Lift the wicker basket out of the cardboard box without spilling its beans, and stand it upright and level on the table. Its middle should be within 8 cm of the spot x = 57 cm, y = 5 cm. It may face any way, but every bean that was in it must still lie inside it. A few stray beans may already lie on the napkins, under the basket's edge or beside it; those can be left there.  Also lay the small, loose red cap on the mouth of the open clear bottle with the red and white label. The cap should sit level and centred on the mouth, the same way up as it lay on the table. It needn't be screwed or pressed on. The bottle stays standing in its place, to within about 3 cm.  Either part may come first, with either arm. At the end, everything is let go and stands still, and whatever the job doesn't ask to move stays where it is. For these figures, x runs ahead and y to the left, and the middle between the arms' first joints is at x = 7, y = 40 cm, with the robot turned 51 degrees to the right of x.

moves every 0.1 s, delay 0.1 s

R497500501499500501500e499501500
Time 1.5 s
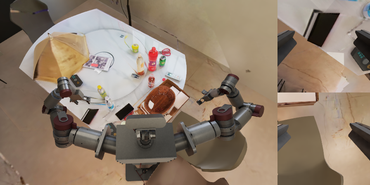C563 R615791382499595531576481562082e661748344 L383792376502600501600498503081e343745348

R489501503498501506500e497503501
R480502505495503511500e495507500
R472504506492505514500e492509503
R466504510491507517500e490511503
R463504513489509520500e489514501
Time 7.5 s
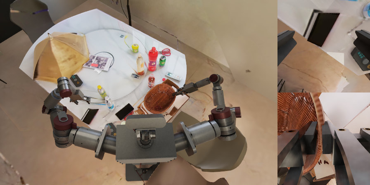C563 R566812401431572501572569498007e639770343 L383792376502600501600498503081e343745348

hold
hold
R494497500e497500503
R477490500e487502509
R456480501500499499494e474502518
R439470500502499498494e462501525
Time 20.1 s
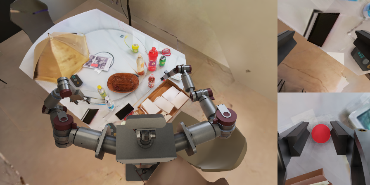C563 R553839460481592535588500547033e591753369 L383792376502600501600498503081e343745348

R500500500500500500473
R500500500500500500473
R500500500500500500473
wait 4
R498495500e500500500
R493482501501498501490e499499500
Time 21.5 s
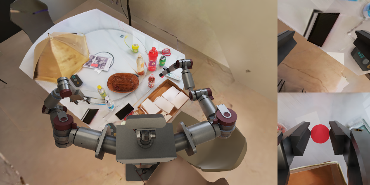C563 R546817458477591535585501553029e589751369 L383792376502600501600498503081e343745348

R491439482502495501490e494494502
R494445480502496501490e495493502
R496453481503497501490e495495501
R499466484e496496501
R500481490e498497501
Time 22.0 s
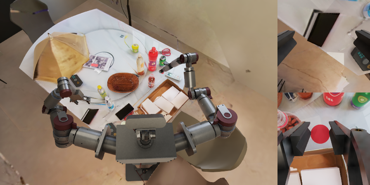C563 R543790449473589537581500559029e586749370 L383792376502600501600498503081e343745348

R500492497e499498501
hold
hold
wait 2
R486503500e490500497
R456508499501500501490e469499489
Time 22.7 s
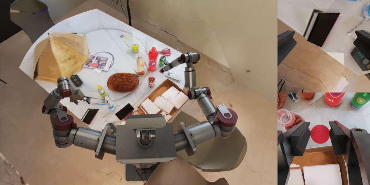C563 R542785447473589537581500559029e584748370 L383792376502600501600498503081e343745348

R432511494502499502490e455499482
R441510490e463499483
R471504493e483499491
R493500498
hold
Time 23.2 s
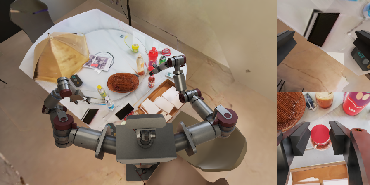C563 R520789444471588539580500560029e571747364 L383792376502600501600498503081e343745348

hold
hold
R500502500e500502499
R501504500e500504498
R501504500e501504498
R500503500e501503499
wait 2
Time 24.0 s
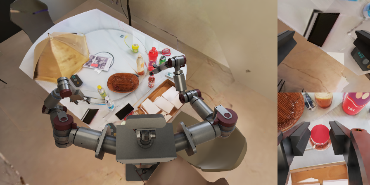C563 R521790445471588539580500559029e571748364 L383792376502600501600498503081e343745348

hold
hold
R499500499e499502499
R497500499e498501498
R497500499e498501499
R498499499e499501499
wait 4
R500500500501500500523
R500500500501500500523
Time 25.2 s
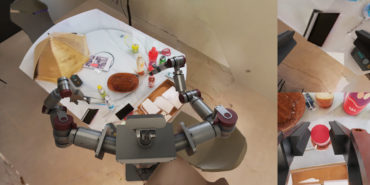C563 R520790444471587539580500560030e570748364 L383792376502600501600498503081e343745348

R499501500500500500519
hold
hold
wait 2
R501496498
R503493496
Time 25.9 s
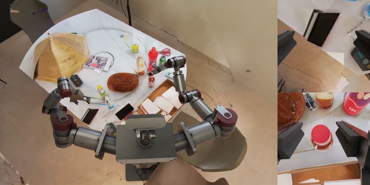C563 R520790444471587539580500559049e570748363 L383792376502600501600498503081e343745348

R503492496
R503491496
R503490496
R503490497
R503490497
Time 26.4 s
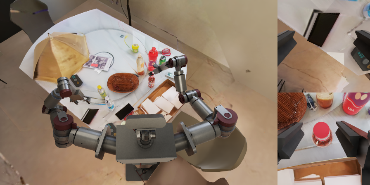C563 R521786442471587539580500560049e570747364 L383792376502600501600498503081e343745348

R503490496
R503491496500500500505
R503492497500500500505
R502495499
hold
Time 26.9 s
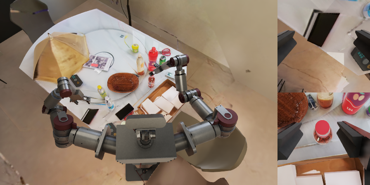C563 R522781440471587539580500560053e570746364 L383792376502600501600498503081e343745348

hold
hold
hold
hold
hold
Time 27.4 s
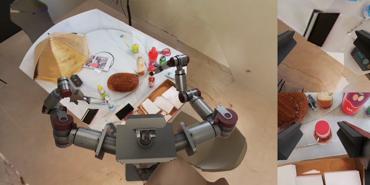C563 R522781440471587539580500560053e570746364 L383792376502600501600498503081e343745348

hold
hold
hold
hold
hold
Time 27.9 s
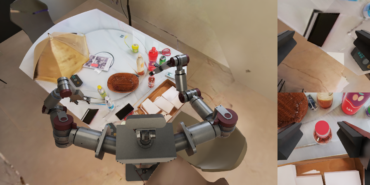C563 R522781440471587539580500560053e570746364 L383792376502600501600498503081e343745348

hold
hold
hold
hold
hold
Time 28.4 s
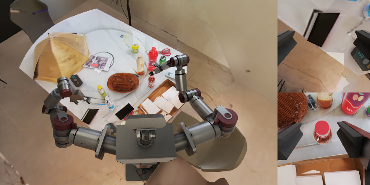C563 R522781440471587539580500560053e570746364 L383792376502600501600498503081e343745348

done
